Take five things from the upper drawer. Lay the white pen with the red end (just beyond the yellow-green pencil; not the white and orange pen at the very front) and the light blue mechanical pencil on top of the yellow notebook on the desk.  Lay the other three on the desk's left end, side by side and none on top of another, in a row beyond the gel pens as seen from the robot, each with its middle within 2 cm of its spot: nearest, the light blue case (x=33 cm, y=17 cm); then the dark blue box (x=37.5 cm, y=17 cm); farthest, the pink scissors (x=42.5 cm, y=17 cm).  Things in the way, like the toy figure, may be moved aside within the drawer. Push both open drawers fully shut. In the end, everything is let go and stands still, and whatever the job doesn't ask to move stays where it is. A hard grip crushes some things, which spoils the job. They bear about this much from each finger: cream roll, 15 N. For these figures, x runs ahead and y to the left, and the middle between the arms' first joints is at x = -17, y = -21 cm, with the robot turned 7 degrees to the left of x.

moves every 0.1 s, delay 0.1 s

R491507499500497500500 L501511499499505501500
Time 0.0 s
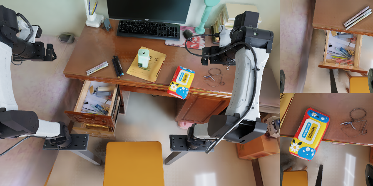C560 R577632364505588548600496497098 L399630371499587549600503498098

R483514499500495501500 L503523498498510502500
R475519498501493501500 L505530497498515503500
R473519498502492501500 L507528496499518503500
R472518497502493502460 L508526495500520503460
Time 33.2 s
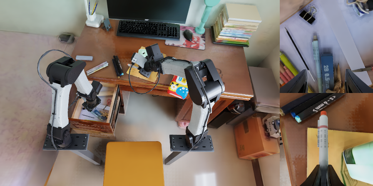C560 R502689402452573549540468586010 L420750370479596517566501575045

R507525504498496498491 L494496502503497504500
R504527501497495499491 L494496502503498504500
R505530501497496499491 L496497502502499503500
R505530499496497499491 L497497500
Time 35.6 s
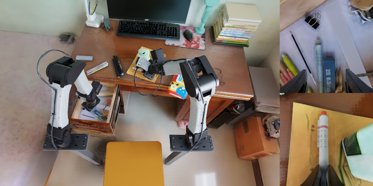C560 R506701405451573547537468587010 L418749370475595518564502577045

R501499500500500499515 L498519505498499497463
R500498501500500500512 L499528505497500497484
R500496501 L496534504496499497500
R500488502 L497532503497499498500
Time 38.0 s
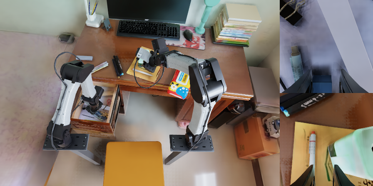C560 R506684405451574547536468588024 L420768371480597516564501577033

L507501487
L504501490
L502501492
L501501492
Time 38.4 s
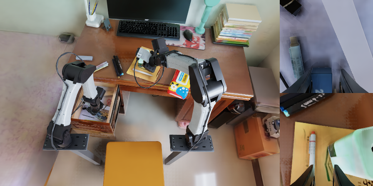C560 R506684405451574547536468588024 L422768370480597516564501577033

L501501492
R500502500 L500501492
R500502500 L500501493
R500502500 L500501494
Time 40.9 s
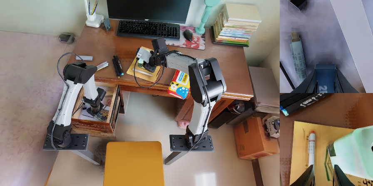C560 R506685405452574547537468587024 L422768368479597515563502577022

L485491520
L489480522
L493468525502502499490
L497452525504502498490
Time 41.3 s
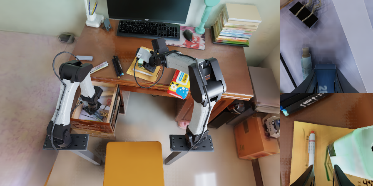C560 R506685405452574547537468587024 L416766370477597510562507578022

L498442521506502497490
L499457513505501498490
L499477508503501498490
L499492503
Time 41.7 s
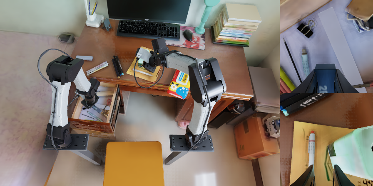C560 R506685405452574547537468587024 L416752375478596515563502578022

L499494501
L499494502
L500494502
L500494503
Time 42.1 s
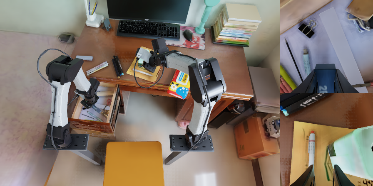C560 R506685405452574547537468587024 L415752374478596514563503577022

L502495504
L501497502
hold
hold
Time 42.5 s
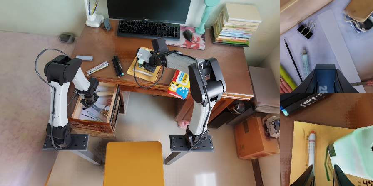C560 R506685405452574547537468587024 L416751375479597516564501577022

hold
R494501490498501500500 L498488500502497499490
R487502480497501501500 L495477501503495499490
R481505472496502501500 L494468504505493498490
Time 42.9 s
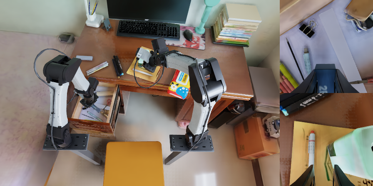C560 R505685404452574547537468588024 L415748374479597515563501578022

R477508466494502501500 L493466507507492498490
R478508468495504501508 L493468506506491498490
R479506471496505501508 L493469506505491498490
R480508472496505501500 L494469507505491498490
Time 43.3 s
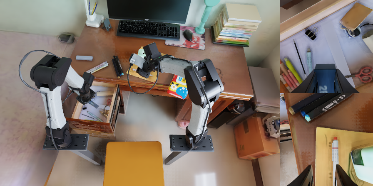C560 R496690395452577542536474589031 L413736376480596519557495582022

R480510473495505501500 L494468509506491498490
R481513474495505501500 L494469511506492497490
R481517475494506501500 L494469513506492497490
R481523475493505500500 L495468516506492498490
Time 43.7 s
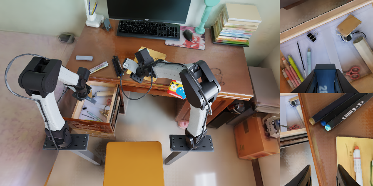C560 R488691388452577541538477589031 L410725377480596521551492585022

R481528475493505499500 L496465522507492498490
R482531475492505498500 L497464527508492498490
R483531475492505498500 L496463528508492497490
R482530477493505499500 L496464527508493497490
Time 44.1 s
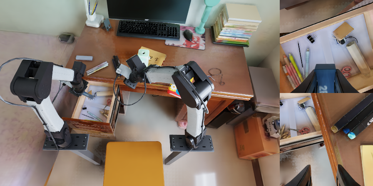C560 R479699382453580537540482590031 L408715380480595523546488588022

R481528479494505500500 L495464528508493498490
R480527479494505500500 L496464529508494498490
R480526480494505499500 L496464530507494498490
R478524482494505500500 L496465531507493498490
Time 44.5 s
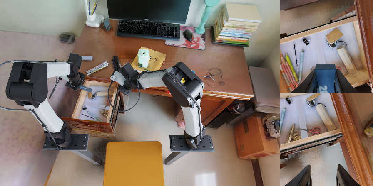C560 R472708375454583532541488590031 L406705385481595524541485590022

R475521486496505501500 L496465533508493498490
R475520487496505501500 L496468535508493498490
R475521486496505501500 L495471536507493498490
R475522487496505501500 L495476538507493498490
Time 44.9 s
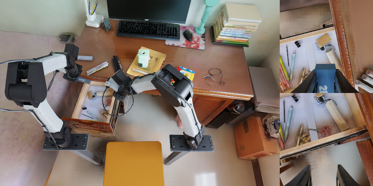C560 R464716370455585529544492590031 L405694394481594529536479591022

R475522487495505501500 L495483539505493498490
R476522487495505501500 L495491538503494498490
R476522488495505501500 L495494539503494498490
R476524488496504501500 L495496541503494498490
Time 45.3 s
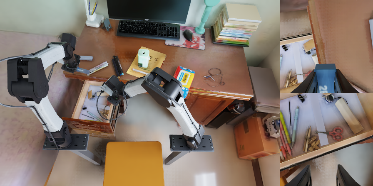C560 R457724366456586526546497589031 L403688405480592533531474591022

R476525488496504501500 L496499541503494498490
R477525488496504501500 L496503542503494498490
R476525488495504501500 L497506541502494498490
R476525489495504501500 L497509541502494498490
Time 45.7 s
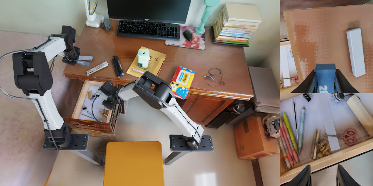C560 R449733363456587523548501588031 L402686416480592535527471592022

R476526489495504501500 L497510541503494498490
R478528488495504500500 L496512541503495498490
R479529487494504499500 L496514540502495498490
R480529488494503500500 L497517540501495498490
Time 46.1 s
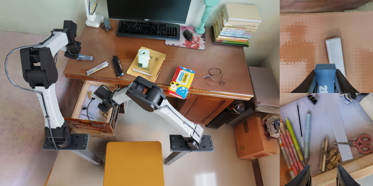C560 R441742361456588520550505586031 L401688428480591537523468592022

R479529489494503500500 L498518539502495498490
R479529489494503500500 L498520539502495498490
R480528488494503500500 L497520536502495498490
R486520488495502501500 L498518527501496499490
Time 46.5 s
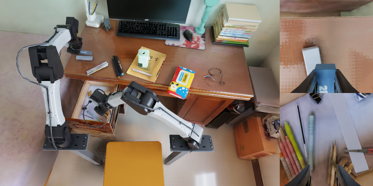C560 R434751360457588518553508584031 L400691440480590538520466592022

R492511489496501501500 L498521520501497499490
R496504492 L499522517501497499490
R496501494 L499523517501497499490
R498502493 L499523516501497499490
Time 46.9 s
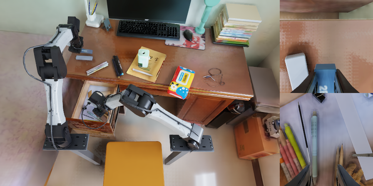C560 R432753359456588518554510584031 L400695444480590538519466592022

R499503492 L499518513
R500503493 L499516511
R500503494 L499516510
R501503497 L499518510
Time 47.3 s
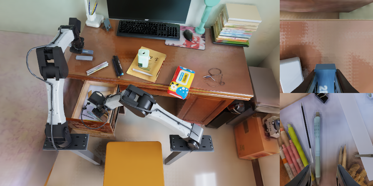C560 R431753358456588516554511584031 L400697445480590537518466592022

R502502499 L499521509
R502501500 L499523508
L499521506
L500520504
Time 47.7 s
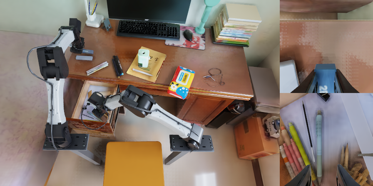C560 R431754357456588516554512584031 L400698447480590539518464592022

L500520503
L500520503
L500520503
L500520503
L500517502
